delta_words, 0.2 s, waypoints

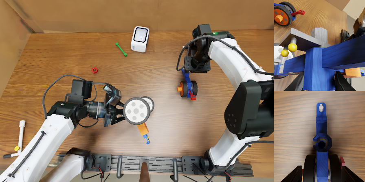R 224 627 359, -1 99 14, 100 1 -1, 47. L -59 551 142, 93 37 1, 19 -45 -87, 33. Camera 748, -4 92 38, 100 5 0

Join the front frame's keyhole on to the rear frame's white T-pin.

R right 1 down 9 near 2 tipnear 1 tipright 1 open 1 L right 0 close 21
